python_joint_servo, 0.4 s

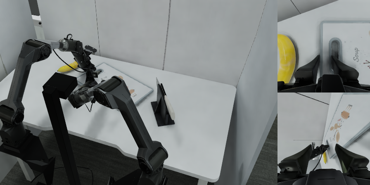R joints 72 127 -77 88 -61 31, 338 81 140, 94 7 -32, -31 -18 -93, 70. L joints -5 132 -96 -7 39 18, 513 229 21, 32 -11 -94, -33 -94 0, 35. Camera -589 -472 1029, 69 26 -67, 35 -94 0
right.servo_j([1.253, 2.215, -1.337, 1.528, -1.056, 0.546])
right.gripper.move(0.070)
left.servo_j([-0.095, 2.298, -1.671, -0.128, 0.674, 0.316])
left.gripper.move(0.035)

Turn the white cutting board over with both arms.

left.servo_j([-0.116, 2.119, -1.553, 0.027, 0.802, -0.116])
left.gripper.move(0.000)
